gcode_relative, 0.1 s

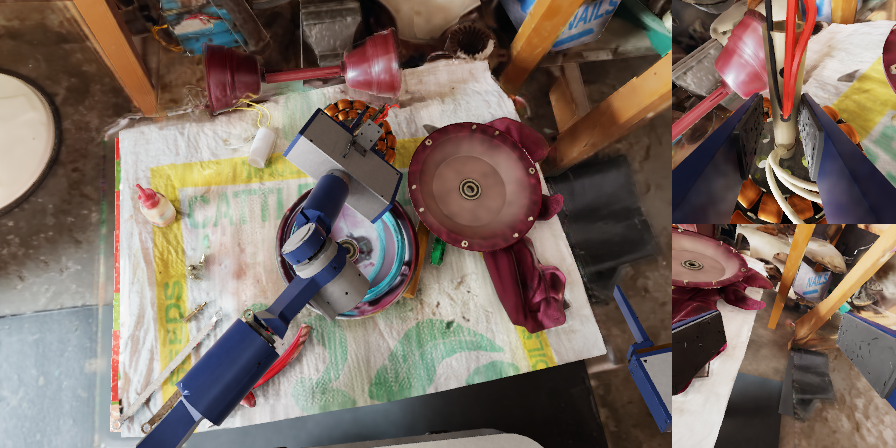R 389 -402 113, 93 -1 -37, 11 -95 30, 86. L 687 -37 85, 77 -38 -51, -58 -75 -31, 26. Camera 302 83 734, 32 -8 -94, -9 -99 5

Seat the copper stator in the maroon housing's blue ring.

T2 G91 G1 X0.0 Y0.0 Z0.0 A0.1 B-0.1 C0.0 S0.0
